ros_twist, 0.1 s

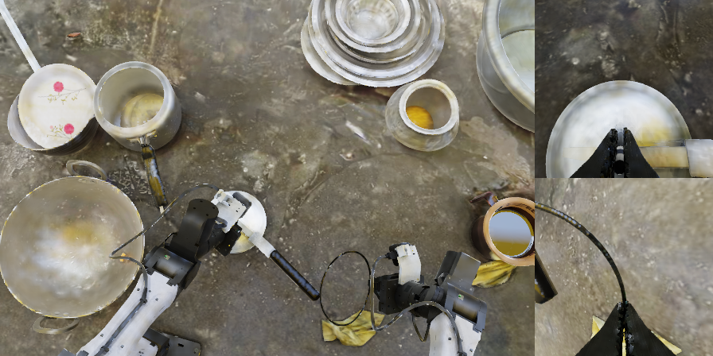R 253 -191 92, 11 55 -83, 35 -80 -49, 4. L 320 129 77, 59 -32 -74, -43 -90 5, 8. Camera 186 22 1095, 22 6 -97, 26 -97 0

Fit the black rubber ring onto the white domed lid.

right_twist: {linear: {x: -0.042, y: 0.016, z: 0.010}, angular: {x: 0.20, y: -0.59, z: 0.33}}
right_gripper: {position: 0.000}
left_twist: {linear: {x: 0.000, y: 0.000, z: 0.000}, angular: {x: 0.00, y: 0.00, z: 0.00}}
left_gripper: {position: 0.000}
